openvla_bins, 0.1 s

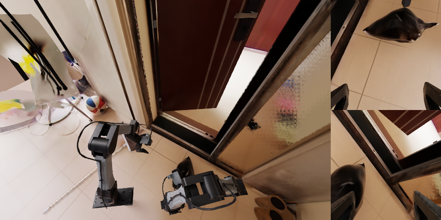R 121 404 803, 29 -32 90, 74 -52 -42, 68. L -118 263 922, 67 59 46, -24 75 -61, 85. Camera 1242, -1 -63 -78

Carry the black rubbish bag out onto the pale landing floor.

126 135 126 127 130 124 179 128 128 128 128 128 128 224
